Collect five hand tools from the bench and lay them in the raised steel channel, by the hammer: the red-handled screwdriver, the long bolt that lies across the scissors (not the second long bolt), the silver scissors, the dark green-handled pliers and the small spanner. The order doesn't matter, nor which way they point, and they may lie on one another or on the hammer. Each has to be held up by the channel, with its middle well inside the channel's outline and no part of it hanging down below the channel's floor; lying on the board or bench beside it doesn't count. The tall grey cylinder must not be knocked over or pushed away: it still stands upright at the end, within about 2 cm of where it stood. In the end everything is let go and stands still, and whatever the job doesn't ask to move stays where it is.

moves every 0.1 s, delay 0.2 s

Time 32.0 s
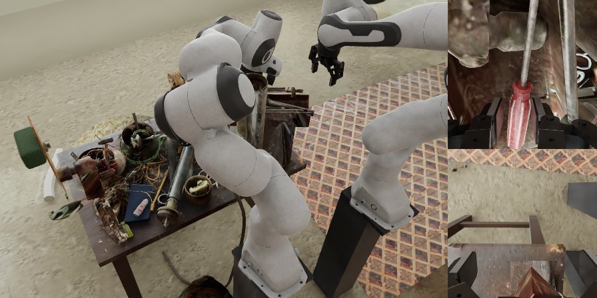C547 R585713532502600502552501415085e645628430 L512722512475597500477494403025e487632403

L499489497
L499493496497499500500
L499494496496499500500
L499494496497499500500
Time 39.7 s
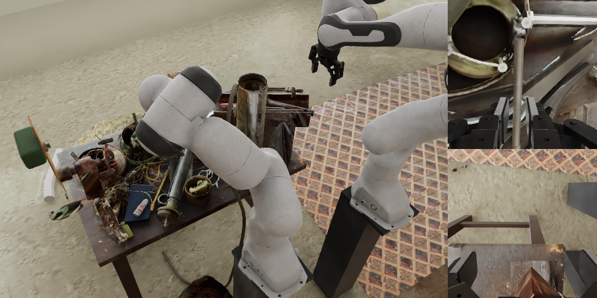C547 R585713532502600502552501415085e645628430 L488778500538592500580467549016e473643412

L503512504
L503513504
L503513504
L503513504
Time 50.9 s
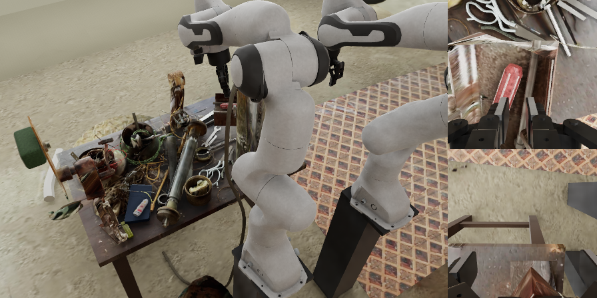C547 R585713532502600502552501415085e645628430 L500718520519595476501524597016e528625427

L500496495
L500496495
L500497496
L501498497
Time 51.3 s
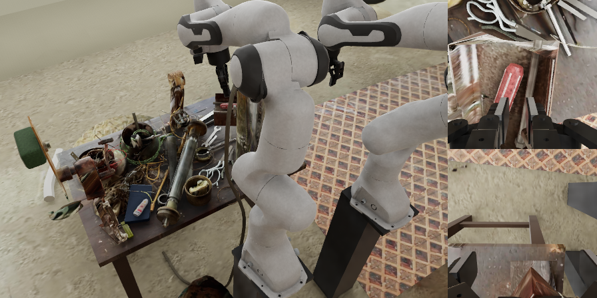C547 R585713532502600502552501415085e645628430 L500718520519595476501524597016e528625427

L503500498
L503503498
L503504499
L501504500
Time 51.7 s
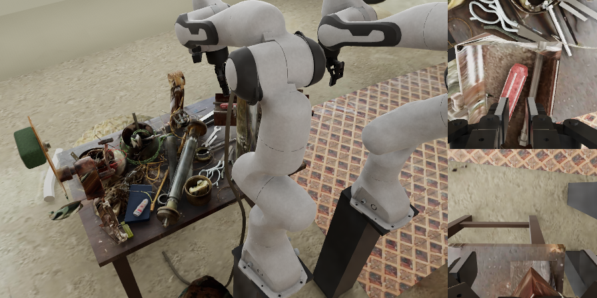C547 R585713532502600502552501415085e645628430 L500716519520595476500524597016e526624425

L499502501
L498501502
L497501502
L497501502
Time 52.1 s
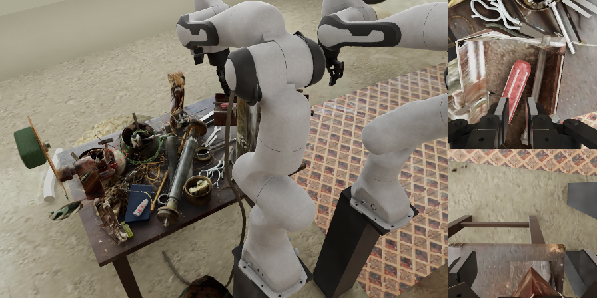C547 R585713532502600502552501415085e645628430 L501717518520595475501525597016e525624424

L497501502
L498501502
L499501502
hold
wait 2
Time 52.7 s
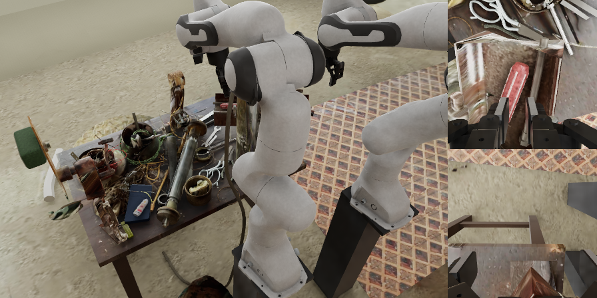C547 R585713532502600502552501415085e645628430 L500717519520595476500524597016e525624424

L497491500501502500500
L495482500502503500500
L489479497505509499500
L486477494508515497500
L481483488511523494500
L478490484514528492500
L479501480516532491485
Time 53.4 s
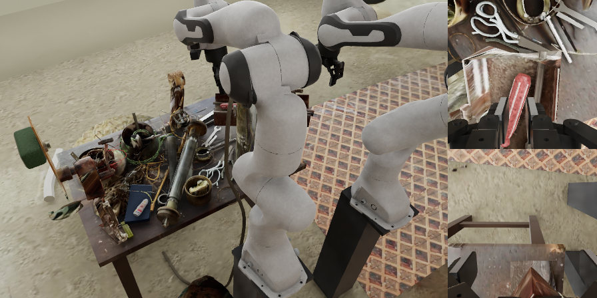C547 R585713532502600502552501415085e645628430 L496714518514596477508522597016e521624421

L481508477517534490485
L484513476517535490486
L484515476517535490500
L485517477517535492500
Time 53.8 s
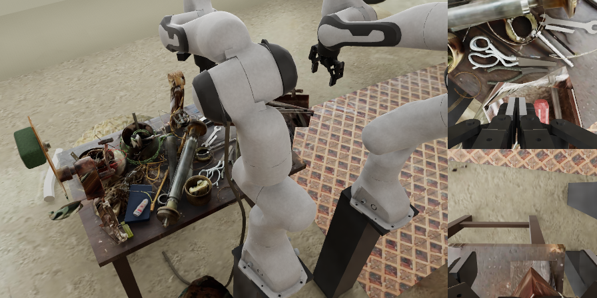C547 R585713532502600502552501415085e645628430 L486715513511598485539510591002e507624409

L486518477517535493500
L488519477517535494499
L489521477518535495499
L491523477518534496499
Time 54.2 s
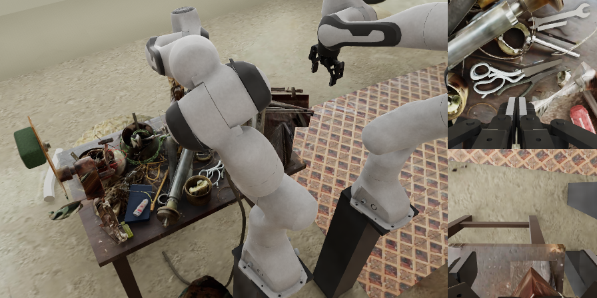C547 R585713532502600502552501415085e645628430 L479722506513599496573493568001e493630395

L492526476518534496499
L496529477518534497499
L499531478518534497499
L504533479519534498499
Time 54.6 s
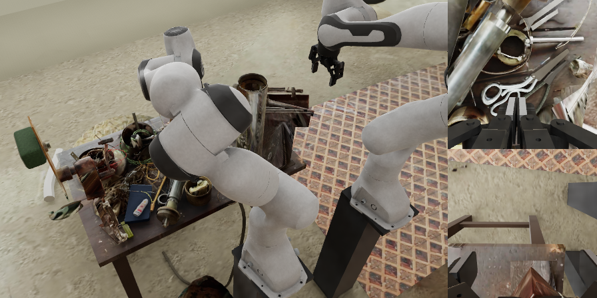C547 R585713532502600502552501415085e645628430 L476730501514599504590485541001e485635384

L508535480519534500499
L512538481519533501499
L515541482519533502499
L518545483519532502499
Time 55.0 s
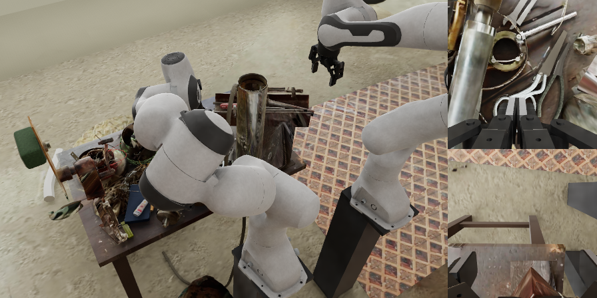C547 R585713532502600502552501415085e645628430 L477744495517597516599483499001e478645373

L520548483519532503499
L519553483518529503499
L519556484517527503499
L513551489512520502499
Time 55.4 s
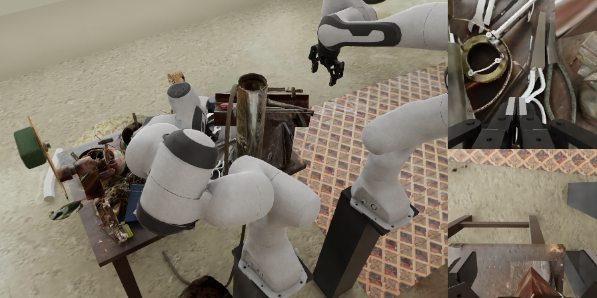C547 R585713532502600502552501415085e645628430 L482757492519595526594490467001e474652368

L507544494508514502499
L499527499504508502499
L492513502502504502499
L485504503501501503499
